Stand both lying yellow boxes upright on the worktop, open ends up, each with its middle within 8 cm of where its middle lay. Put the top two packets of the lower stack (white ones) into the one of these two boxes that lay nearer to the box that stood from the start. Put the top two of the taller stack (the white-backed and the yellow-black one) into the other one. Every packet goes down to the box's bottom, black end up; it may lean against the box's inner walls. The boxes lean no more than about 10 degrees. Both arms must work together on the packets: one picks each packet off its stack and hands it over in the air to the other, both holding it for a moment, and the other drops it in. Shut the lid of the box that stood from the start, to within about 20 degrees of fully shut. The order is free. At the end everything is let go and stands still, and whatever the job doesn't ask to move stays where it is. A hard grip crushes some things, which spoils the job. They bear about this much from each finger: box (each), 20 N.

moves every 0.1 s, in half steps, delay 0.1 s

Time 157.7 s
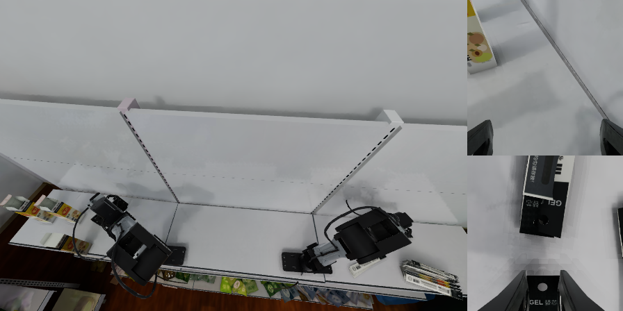C551 R648715302526596506522500403024 L353694330426550546552498586077

hold
hold
hold
R496494502 L508502503500504498500
R492488505504500500500 L518504504500508496500
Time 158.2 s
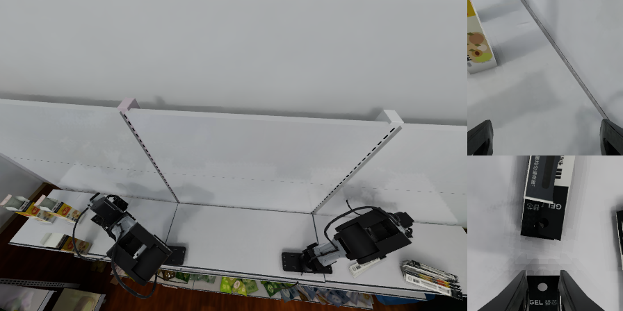C551 R648714302526596506522500402024 L354695330427551545552498586077

R473472512510498499500 L541506511499516490500
R452462522514498503500 L560504517501524486500
R432462528519496506500 L570502524503530486500
R420472531521496512500 L573498528505532486500
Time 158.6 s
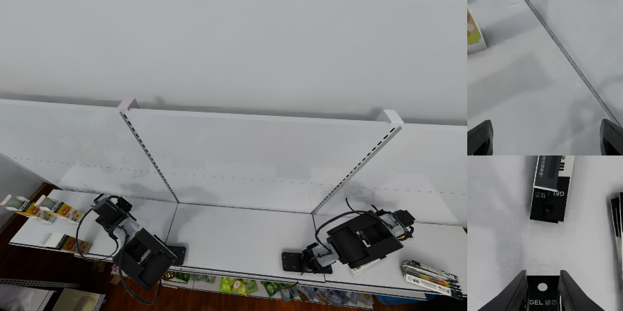C551 R643706304528596511523504403024 L361697330435558549558495582077

R410482530520496518500 L575500528505532486500
R430498522515496517500 L552498524505524490500
R430500522515496517500 L552496522507524489500
R419498521516494521500 L560498519505526486500
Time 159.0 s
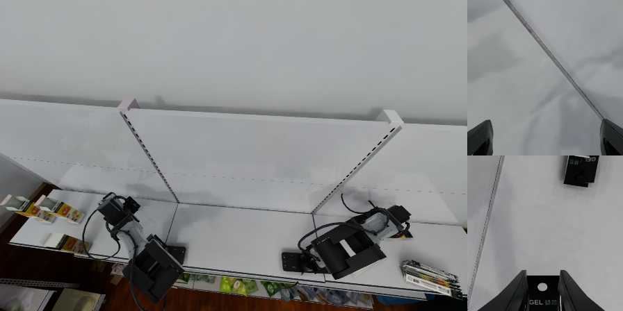C551 R632700308522595520524514404024 L372699332448564557567489573077

R406490526518492523500 L570496522505530486500
R430494522515494517500 L552490522505524492500
R428496522516494519500 L554488520507524489500
R419496521516494521500 L562488517505526488500
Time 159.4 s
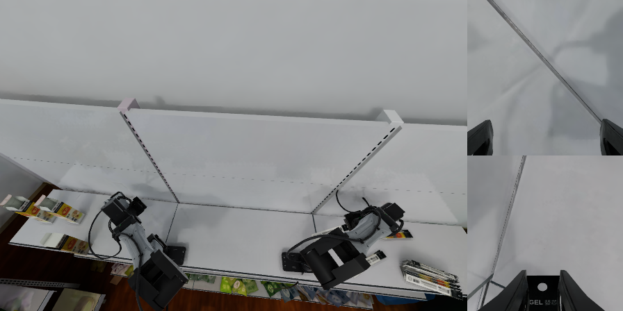C551 R621695311516595528527523406024 L381699333460567563574484565077

R408488524518492523500 L574490518507528483500
R429496518516494519500 L556488517507524489500
R429496518516492521500 L555486515507522487500
R419494517514490523500 L563486513507524485500
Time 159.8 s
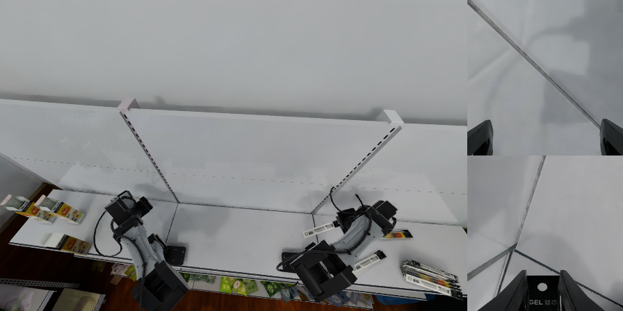C551 R610690313509593536529532410024 L391698334473569567580478556077

R407486520516488523500 L575484512506528481500
R431492518514492519500 L557484511509520485500
R433490516516490519500 L557484511509520485500
R423486514516488521500 L565484509508522481500
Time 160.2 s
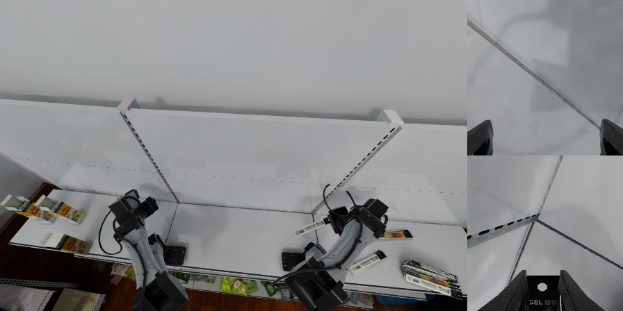C551 R601686315503591542531539413024 L399697335484570569584473547077

R411480515516484523500 L577482508506526479500
R433486514514488519500 L557482507509518483500
R435482511514486521500 L559480505508518481500
R427480510516482521500 L568482500506520479500
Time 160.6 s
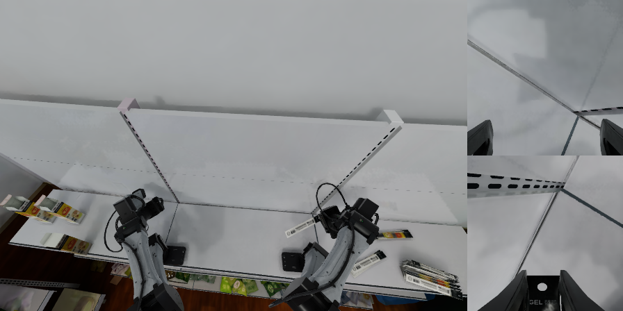C551 R587683315492587549536548420024 L410696335499570571587465535077

R417472511520478520500 L578478501506526477500
R413468511520476522500 L582474499508528473500
R410468507518474525500 L586472497508528471500
R424472504516478523500 L578476495508524473500
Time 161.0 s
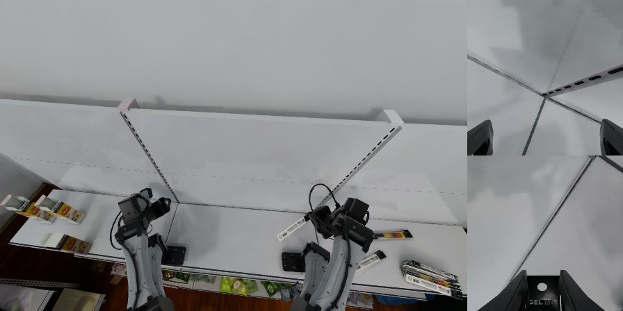C551 R576679316480581555543558431024 L420694334516569571588457522077

R426470500516476523500 L580472493506526471500
R422468499516472523500 L585472487503528470500
R436474501514476521500 L571474488504524474500
R438474499512476521500 L573472486502526472500
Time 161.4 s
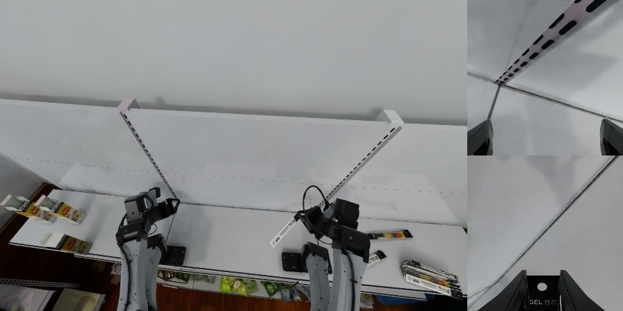C551 R564674315465573558548568444024 L432690333534564569585447507077

R433474496512472521500 L579470481499528470500
R441480495510476519500 L567474482500524474500
R443482491508476521500 L569470480500524472500
R439484491508472521500 L575464480501528470500
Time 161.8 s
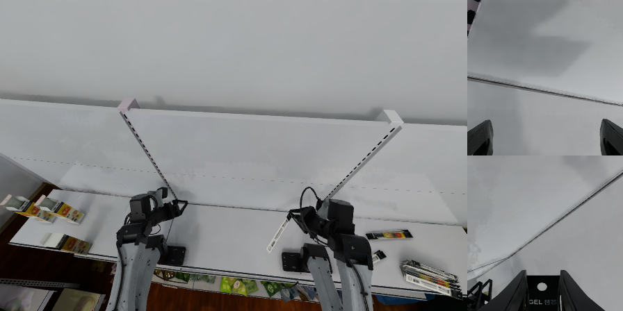C551 R555668315452564560550576459024 L442688331550560562579439496077

R449492490503476518500 L563468483500524474500
R447498488500474518500 L562466477498524472500
R441496489503470518500 L570462472498530470500
R451502490501476514500 L558466477498524474500
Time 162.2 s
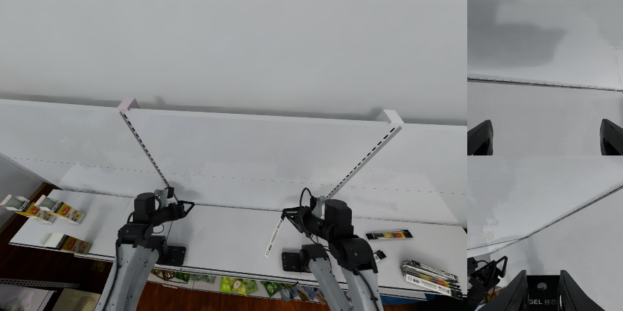C551 R546662313437553556549584476024 L453683328566553554570431482077

R451504488501476514500 L560466471494526474500
R447500492505474514500 L568462468494530472500
R459506493501480508500 L554470471494526476500
R457508494503480508500 L553472467490526477500
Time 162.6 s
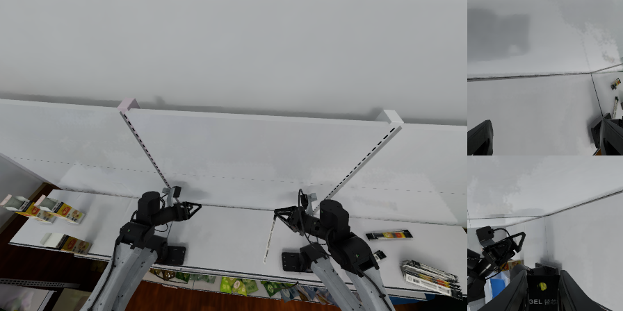C551 R538658310423543548544589490024 L462677324579544543558424471077

R448502496509476511500 L561466465490532475500
R460508497505482508500 L551476468488528479500
R457510496504482506500 L551478464484528481500
R446504499511478507500 L557468457488532477500
